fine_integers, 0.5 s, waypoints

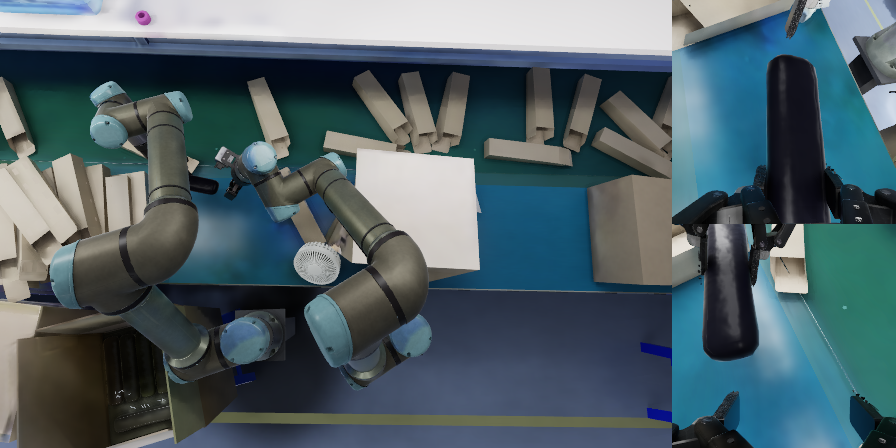R 475 269 157, 20 41 -89, 89 -45 -1, 87. L 479 437 146, -45 -34 -83, -88 32 35, 48. Camera 61 3 1194, 25 -3 -97, -4 -100 3
47546,26937,15713,-24143,-14829,-5714,8727,47863,43661,14577,15533,-20141,-73,4786

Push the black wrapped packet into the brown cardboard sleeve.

47716,28117,14886,-24230,-14717,-5736,8730,54462,40883,10740,13717,-21449,-600,3285
